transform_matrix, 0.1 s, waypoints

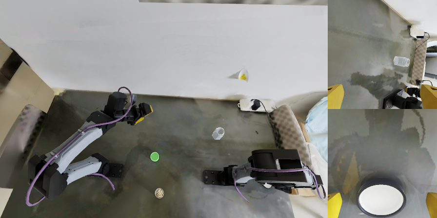R -4 -537 17, 0 -1 -100, -27 -96 1, 85. L 247 101 204, 39 -71 -59, 12 -59 80, 77. Camera -112 -8 930, 48 3 -88, 7 -100 0
right matrix: 0.964 -0.266 0.002 -0.004 -0.266 -0.964 -0.015 -0.537 0.006 0.014 -1.000 0.017; gripper: 0.085
left matrix: 0.915 0.117 0.387 0.247 0.377 -0.591 -0.713 0.101 0.145 0.798 -0.585 0.204; gripper: 0.077

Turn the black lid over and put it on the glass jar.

right matrix: 0.963 -0.269 0.016 -0.005 -0.269 -0.963 -0.006 -0.535 0.017 0.001 -1.000 0.016; gripper: 0.086
left matrix: 0.913 0.117 0.391 0.247 0.379 -0.598 -0.706 0.101 0.151 0.793 -0.590 0.204; gripper: 0.076
